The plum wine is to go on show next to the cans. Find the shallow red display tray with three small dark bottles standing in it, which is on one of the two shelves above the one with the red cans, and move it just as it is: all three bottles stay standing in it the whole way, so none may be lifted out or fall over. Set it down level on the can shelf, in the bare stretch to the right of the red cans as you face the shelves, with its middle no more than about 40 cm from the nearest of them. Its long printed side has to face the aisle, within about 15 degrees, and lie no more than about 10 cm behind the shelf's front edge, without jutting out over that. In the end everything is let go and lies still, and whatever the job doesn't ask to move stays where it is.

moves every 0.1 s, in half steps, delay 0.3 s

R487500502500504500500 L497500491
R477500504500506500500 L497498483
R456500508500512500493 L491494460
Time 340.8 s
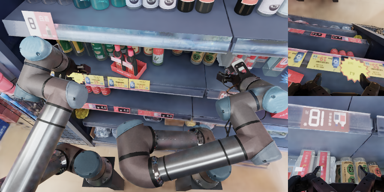C556 R596645382501553585400500501088 L415647382501588548400502500087

R439502510500516500493 L486490441
R425500511500520500488 L481474425
R414500513502522500488 L476462417
R408498512502522500486 L475436422
R404496513504524503490 L475414433
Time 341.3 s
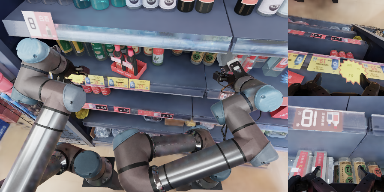C556 R592646382504554584400500505086 L414646378501588548400502500087

R399494510506524503487 L476390451
R393494509506524503490 L478370466
R383496506506524503485 L480370476
R376496502506526503488 L482378485
R358496497504526501482 L486402489
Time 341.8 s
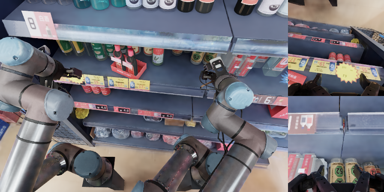C556 R578646384514554583401500516072 L411636368501588548400502500087

R343494492504528501485 L489426492
R318496482506528501478 L493452495
R298496472506528501482 L496472497
R281496463506526501475 L498484500
R270496455506524499480 L498492500
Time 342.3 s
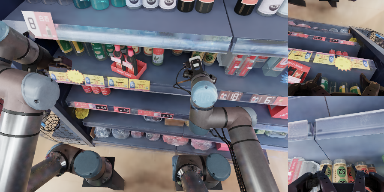C556 R559647384524554580405498530057 L408619365501588548400502500087

R264496456506520499477 L500496500
R260496457506518499482
R260496468506514499482
R261498476506512499488
R281500486504508499489
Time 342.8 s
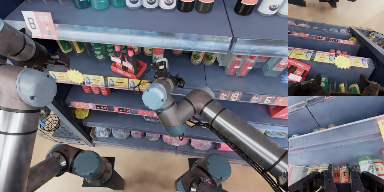C556 R527647379535554577410497543033 L408617365501588548400502500087

R302502493504506501493
R344504497502504500495
R382504501
R425502501
R455502502
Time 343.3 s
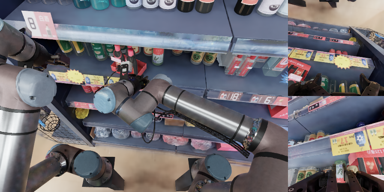C556 R494647376539552576412496548017 L408617365501588548400502500087

R476500500
R488500500
R494500501
hold
hold
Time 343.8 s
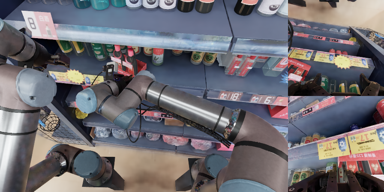C556 R482647377540552576413496549015 L408617365501588548400502500087

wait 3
R503502507
R506502513498500502500
R516508533493500505500
R525514551487500506500
R532518562484500507500
R534520569484500509500
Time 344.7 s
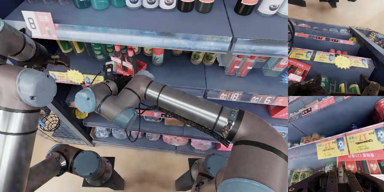C556 R481647377540552576413496549015 L408617365501588548400502500087

R534524563486500508500
R529528556489500506500
R526532545491500505500
R524534539493500503500
R522538536495500503500
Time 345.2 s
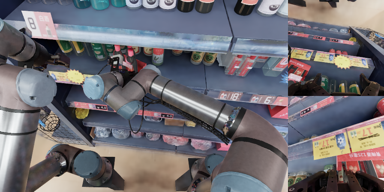C556 R485650386538559572413496549015 L408617365501588548400502500087

R520540534
R519538530495500503500
R516534527
R513524519
R508516512
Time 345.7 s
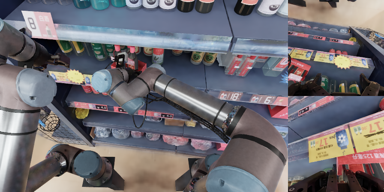C556 R489654392536561570413496549015 L408617365501588548400502500087

R505510507498500500485
R504506503498500500485
R502504502500500500485
R502504500
R502504500500500500492
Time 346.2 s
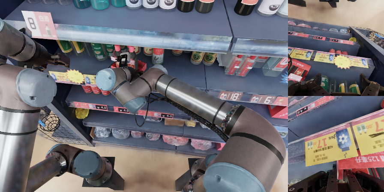C556 R490658395536563569413496549015 L408617365501588548400502500087

hold
hold
hold
hold
hold
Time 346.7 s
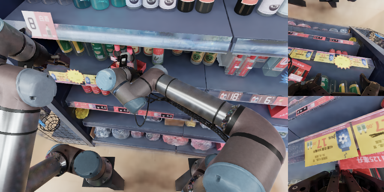C556 R490658395536563569413495549004 L408617365501588548400502500087

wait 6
R502498498
R502492498
R500476498
R500462500500500502497
R500446500
R500434500
R500438500503500505497
R500446500
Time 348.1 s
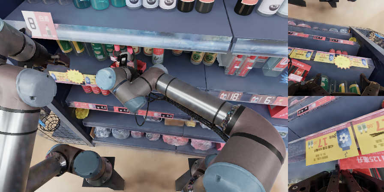C556 R491658395536563569413496549003 L408617365501588548400502500087

R500460500
R500472500
R500480500
R502486500
R502488500
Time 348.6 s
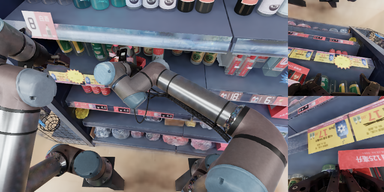C556 R490650395535563569413495549003 L408617365501588548400502500087

R502492500
hold
hold
hold
hold
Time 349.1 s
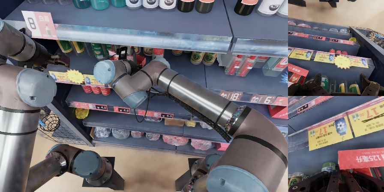C556 R491648395534563569413494549003 L408617365501588548400502500087

hold
hold
hold
hold
R498504500
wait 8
R502498490500498500497
R503498480500496500497
R509494451500490500497
R511490425502484500497
R516488387502476500497
